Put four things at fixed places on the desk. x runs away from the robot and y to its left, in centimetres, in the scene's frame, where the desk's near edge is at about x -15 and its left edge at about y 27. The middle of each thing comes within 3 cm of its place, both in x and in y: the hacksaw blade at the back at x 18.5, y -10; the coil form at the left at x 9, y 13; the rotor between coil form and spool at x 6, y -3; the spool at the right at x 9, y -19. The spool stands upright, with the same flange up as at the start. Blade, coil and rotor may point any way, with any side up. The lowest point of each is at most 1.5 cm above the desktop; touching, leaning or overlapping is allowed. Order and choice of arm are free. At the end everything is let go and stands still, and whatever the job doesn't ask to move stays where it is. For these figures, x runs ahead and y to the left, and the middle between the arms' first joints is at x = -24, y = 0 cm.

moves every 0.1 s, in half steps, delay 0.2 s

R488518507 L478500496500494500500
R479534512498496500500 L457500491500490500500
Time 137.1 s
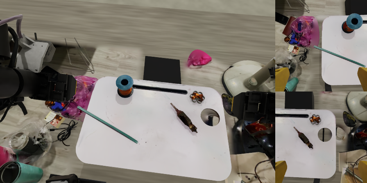C564 R576596287502588547600501494094 L443598303507587548599499487094

R459576519488484499500 L412500482500462500500
R447604522480472499500 L382500475500442500500
R441630522466452496500 L394500472500448500500
R444644524455438491500 L416498476500464500500
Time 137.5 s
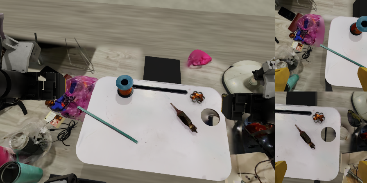C564 R572605290498590543600502500094 L433598302500587549600499502094

R444654528451426486500 L455498485500484500500
R446654526452418479500 L481498493
R448646528462426479478
R448640528470436478478
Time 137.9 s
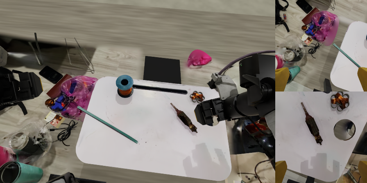C564 R561630294490598516595504530094 L420598299490588547597499523094

R457606521483458483489
R467576514489474489500
R485536509497488492500
R494516506500494494500
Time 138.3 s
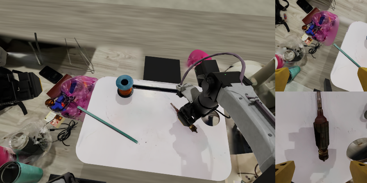C564 R552652299496600498582504557072 L420598299490588547597499523094

R500508502
R500506502
R500506502
R498506502 L500496502
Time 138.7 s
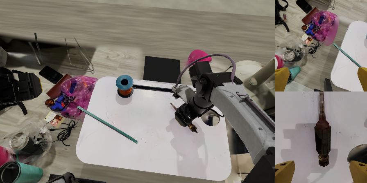C564 R551654300498600497581503559071 L420599299490588547598499522094

R498506502 L500496502
R498504500 L500496502
L500496500
hold
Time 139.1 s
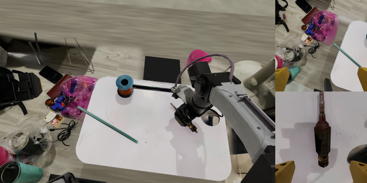C564 R551655300499600497580502560071 L420599299491588547598499522094

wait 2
R506520498
R510538493
R509566489
R509582491
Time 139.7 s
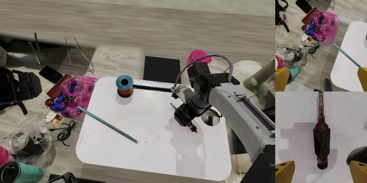C564 R551656301499600499580502560071 L420598299491588547598499522094

R505574492
R503556490
R502528494
R504510498
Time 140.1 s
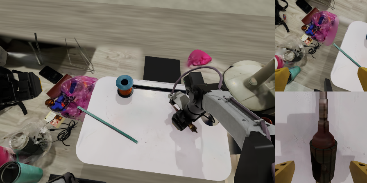C564 R551669300499600498579502561071 L420598299491588547598499522094

R504502500
R504500500
R504500500500502500479
R504500500500502502479
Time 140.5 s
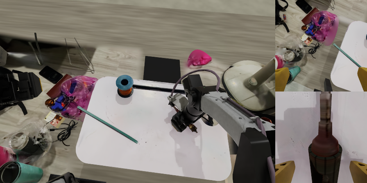C564 R551671299499600497579502561071 L420598299491588547598499522094

R504500500500502500460
R502500500500500500460
R500500500500500502465
R500498500498500502469
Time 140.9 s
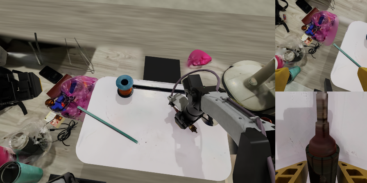C564 R551671300500600498579501561031 L420598299491588547598499522094

R500498498500500502469
R500498500500500502469
R492484499
R486468499500502502490
R444448502500512502490
R406430509504522502490
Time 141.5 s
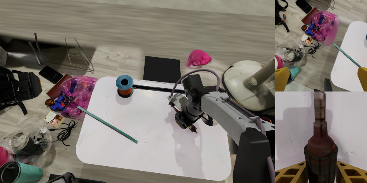C564 R551671298500600496579503561031 L420598299491588547598499522094

R362430526514534501490
R344440531518546503490
R361474522514548503490
R383504515508544503490
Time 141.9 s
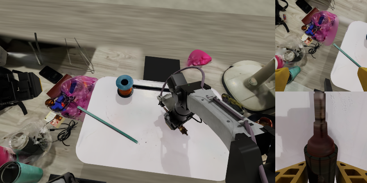C564 R537666297501600493582503557031 L420598299491588547598499522094

R429526511504534502490
R455528519508524503490
R476514522510516503490
R483510513506510504490
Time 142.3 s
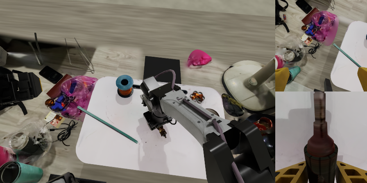C564 R521669296501600494590502544031 L420598299491588547598499522094

R488506503504506502490
R490502501
R490498501
R492498499
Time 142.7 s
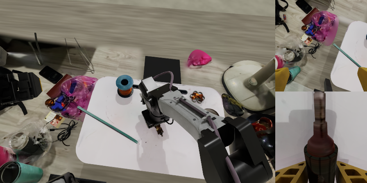C564 R519672298500600497592501539031 L420598299491588547598499522094

R492498499502502500540
R492498499502502500540
R492498499502500500532
R496498500
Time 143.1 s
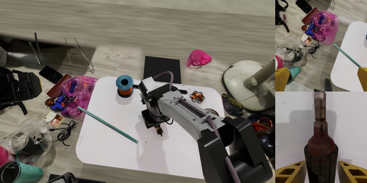C564 R519672298500600497592501539054 L420598299491588547598499522094

hold
hold
hold
hold
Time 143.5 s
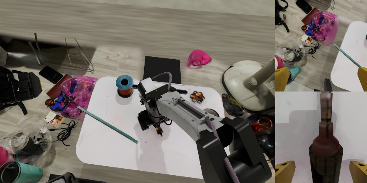C564 R518672298500600497592501538071 L420598299491588547598499522094

R498476504
R496454506502502502500
R478408532512512505522
R456366563525520510522
R429350601543532515511
R419360620549542514500
R415392629549550508500
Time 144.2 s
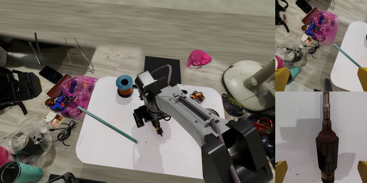C564 R513658303497600503595502532093 L420598299491588547598499522094

R414426635546554505500
R418474634536550497500
R423496632528546496500
R448512606522534494500
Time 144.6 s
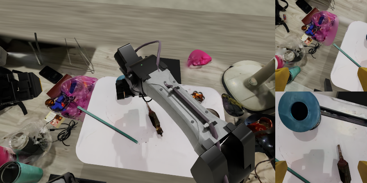C564 R496642324494595529599503511093 L420598299491588547598499522094

R468520579516524497500
R493512543510514495500
R500500526508508495500
R505494514506506496500
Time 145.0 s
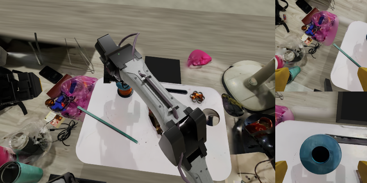C564 R487646336499593536600502498093 L420598299491588547598499522094

R505494512506504498500
R505500510504502496500
R505502508
R505502508
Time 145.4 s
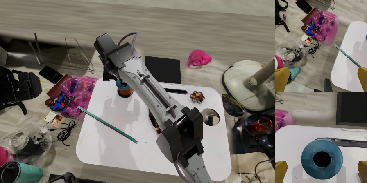C564 R487645337500593537600502497093 L420598299491588547598499522094

R502502504
hold
hold
hold
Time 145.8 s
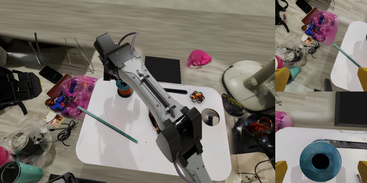C564 R488645338501592538600500496093 L420598299491588547598499522094

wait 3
R494518500
R486534501
R488566499
R497596492
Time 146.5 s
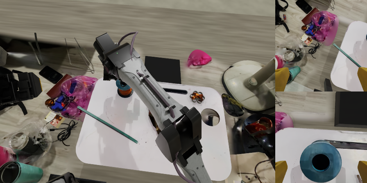C564 R487645339501592539600500496093 L420598299491588547598499522094

R511592487492500497500
R516558493
R512522497
R510504497
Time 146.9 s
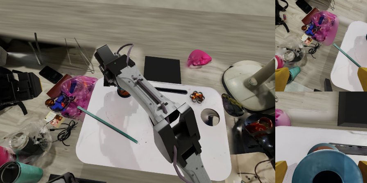C564 R486659339502592539600499497093 L420598299491588547598499522094

R508496497
R508494497
R508494497
R508494497
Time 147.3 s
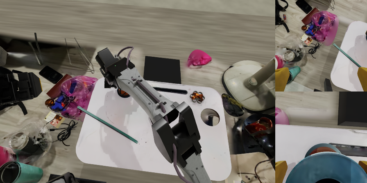C564 R486662338502592538600499497093 L420598299491588547598499522094

R504488500500500504460
R500482500502500504460
R498478502504500504460
R498478502502500504460
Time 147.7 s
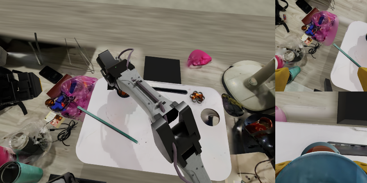C564 R487664338503593537600498497075 L420598299491588547598499522094

R498478502502500504460
R498478504
R498480504
R500480506
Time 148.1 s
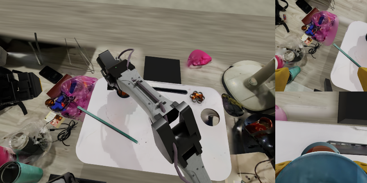C564 R486664337502593537600499498075 L420598299491588547598499522094

R502480506
R503482508
R501482510506502500490
R503488508
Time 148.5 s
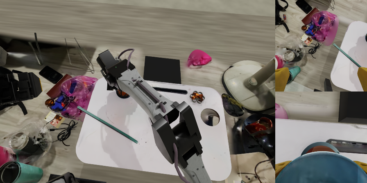C564 R486663337501593536600500498075 L420598299491588547598499522094

R503492508
R503494508
R501494508
R500494506
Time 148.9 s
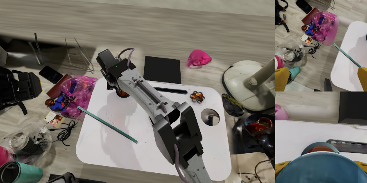C564 R486662337501593537600500498075 L420598299491588547598499522094

R500496506
hold
hold
hold
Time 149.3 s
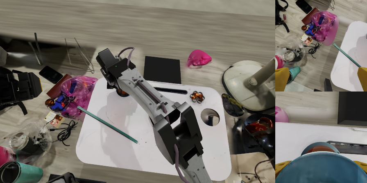C564 R486661338502592538600499497075 L420598299491588547598499522094

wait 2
R502484498
R502464498
R517424491
R531392488
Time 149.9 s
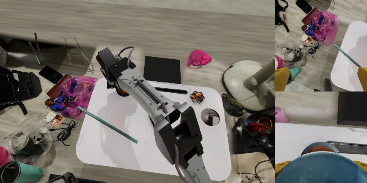C564 R487660337502593537600499497075 L420598299491588547598499522094

R562374475502498504490
R578364472506496506490
R601384457504494506490
R616422439496492500490
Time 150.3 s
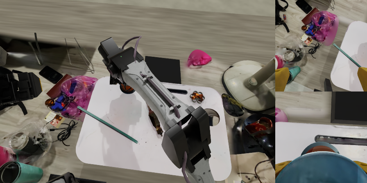C564 R495640335502592540600500496075 L420598299491588547598499522094

R621466429490488497490
R619492429486486497490
R621508427486486497490
R619514429488484499490
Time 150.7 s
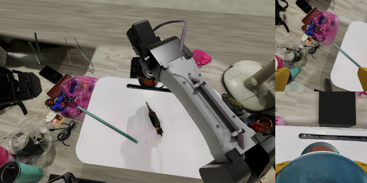C564 R515623327502590543600501495075 L420598299491588547598499522094

R619532429490484501490
R617548429490482501490
R607584432488482501490
R596610435486480503490
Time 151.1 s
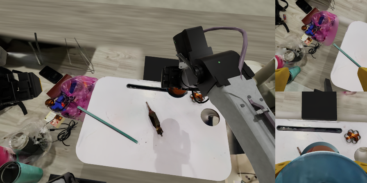C564 R540620317503590543600500495075 L420598299491588547598499522094

R560646447484480503490
R533668457482480505490
R500666470482480507490
R484654473481482509490
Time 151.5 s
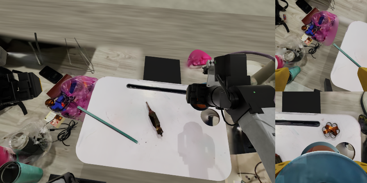C564 R559632309505589545600497495075 L420598299491588547598499522094

R478632478483486509490
R480624479483490509490
R484614473480492507490
R484602471480492507490
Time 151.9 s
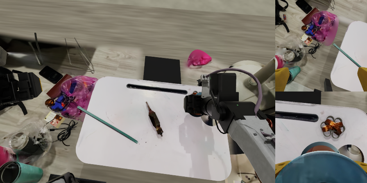C564 R560648309503589546600497499075 L420598299491588547598499522094

R484590473480492507490
R484582473483492509490
R486572473483494509490
R484566471481494509490
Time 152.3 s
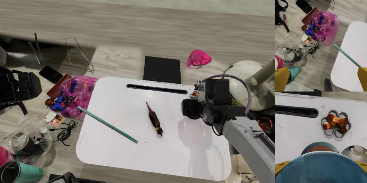C564 R560655309503589546600497500075 L420598299491588547598499522094

R482560473482492507490
R482558473482492507490
R482558473483492509490
R482558473483494509490
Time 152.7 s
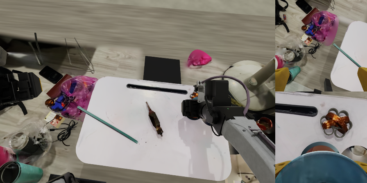C564 R561657309503589545600497500075 L420598299491588547598499522094

R484548475484494507519
R489528485492496505519
R494508494498498502516
R495510488
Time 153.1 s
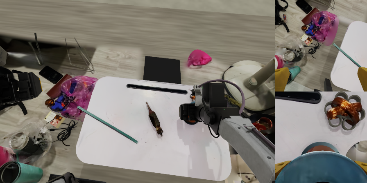C564 R559663307499591541600500502093 L420598299491588547598499522094

R497512488
R499512488
R499510490
R500506494
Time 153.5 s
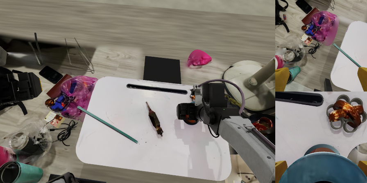C564 R559663307498591540600501503093 L420598299491588547598499522094

R502504496
R502504496
R502504498
hold
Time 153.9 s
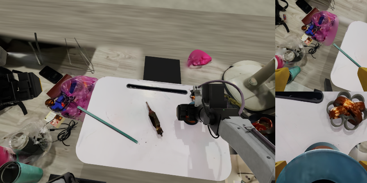C564 R559663306498592539600501503093 L420598299491588547598499522094

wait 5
R500480500
R500458500
R501404510
R500346532514500501500
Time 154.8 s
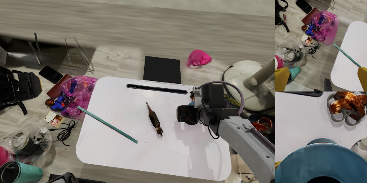C564 R559665303498594535600501503093 L420598299491588547598499522094

R513332571512524501500
R527354594502548500500
R535432600484576505500
R543498593471594508500
